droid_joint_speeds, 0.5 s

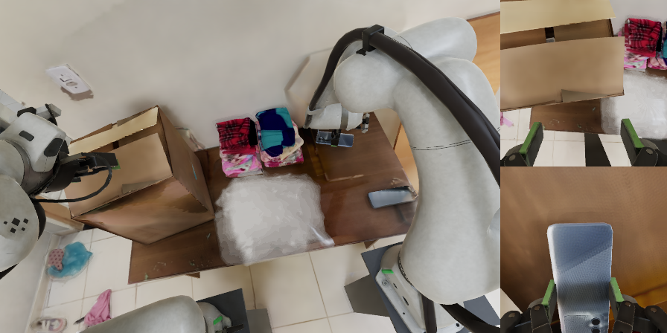R joints 7 51 -8 -113 22 163 101, 565 -349 47, 0 0 -100, -87 49 0, 63. L joints 5 -63 6 -161 1 127 10, 351 354 576, 48 -1 -88, 0 -100 1, 90. Camera -8 2 1003, 51 4 -86, -24 -95 -18

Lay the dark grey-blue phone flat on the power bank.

[-0.45, -0.31, 0.26, -0.79, 0.01, 0.52, -0.66, 0.75, 0.00, 0.00, 0.00, 0.00, 0.00, 0.00, 0.00, 0.00]
